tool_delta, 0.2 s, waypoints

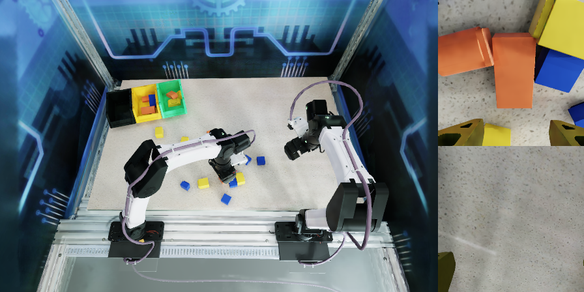R 288 793 435, 1 97 24, 88 -12 45, 88. L -9 875 368, 1 100 -1, 53 -1 -85, 42. Camera 943, -2 87 49, 100 3 0

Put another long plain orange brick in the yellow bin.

R500499500499500500501 L495499501501498500499
